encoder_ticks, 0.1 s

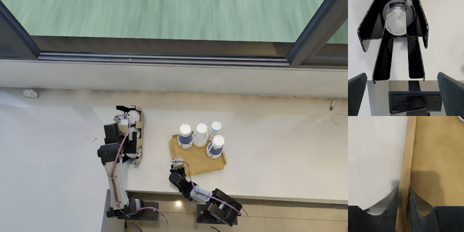R joints 58 88 25 28 31 24, 243 29 24, 80 32 -51, 33 -94 -6, 13. L joints 12 86 110 -86 5 10, 280 271 297, 47 0 -88, 1 -100 0, 87. Camera 0 -1 1362, 39 3 -92, 4 -100 -2
2705,3053,2328,2364,2397,2325,13,2187,3028,3298,1066,2109,2167,87

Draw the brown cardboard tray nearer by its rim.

2786,3101,2377,2358,2466,2376,0,2187,3028,3298,1066,2109,2167,87
